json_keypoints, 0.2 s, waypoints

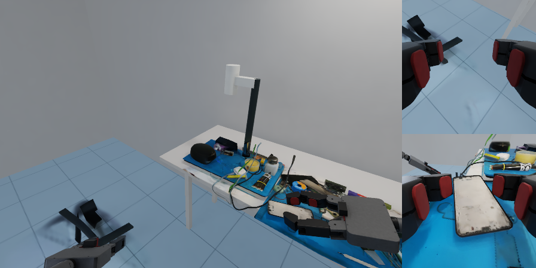R 649 -341 40, 46 84 -30, 87 -49 0, 59. L 709 413 -241, 75 0 -66, 0 -100 0, 106. Base. Camera 128 0 612, 90 -1 -44, -1 -100 2
{"right": {"points": [593.1, -441.5, 75.0, 613.9, -321.9, 39.7, 683.4, -360.5, 39.4]}, "left": {"points": [619.6, 412.6, -161.2, 709.1, 349.7, -241.2, 709.4, 475.7, -240.7]}, "base": [0.0, 0.0, 0.000]}

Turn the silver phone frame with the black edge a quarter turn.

{"right": {"points": [593.4, -442.8, 73.5, 615.4, -323.4, 38.7, 683.8, -362.0, 38.2]}, "left": {"points": [619.9, 412.6, -160.9, 709.2, 349.7, -241.2, 709.5, 475.7, -240.6]}, "base": [0.0, 0.0, 0.001]}
